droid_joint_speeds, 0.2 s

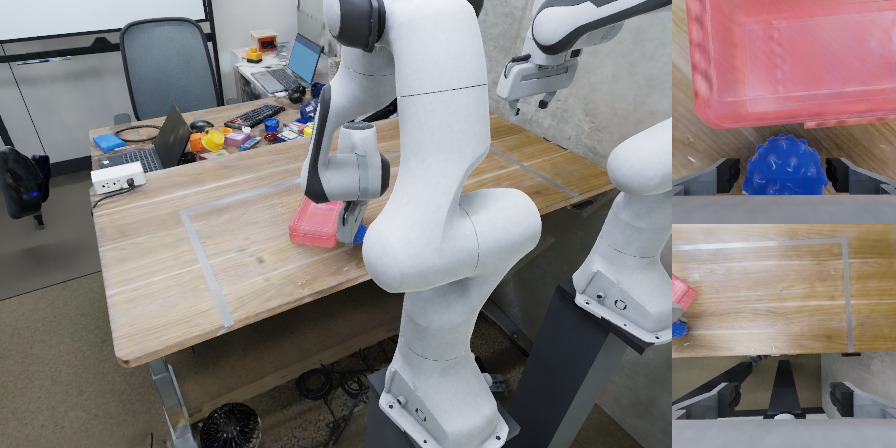R joints -1 -39 -1 -159 -1 120 46, 327 -262 315, 1 0 -100, -4 -100 0, 78. L joints -6 22 -5 -147 12 169 -22, 423 148 35, 0 1 -100, 70 -71 -1, 75. Camera -352 624 727, 71 -39 -59, -48 -88 0

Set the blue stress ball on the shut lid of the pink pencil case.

[0.00, 0.00, 0.00, 0.00, 0.00, 0.00, 0.00, 0.00, -0.04, 0.01, 0.04, 0.00, 0.03, 0.01, -0.04, 0.12]
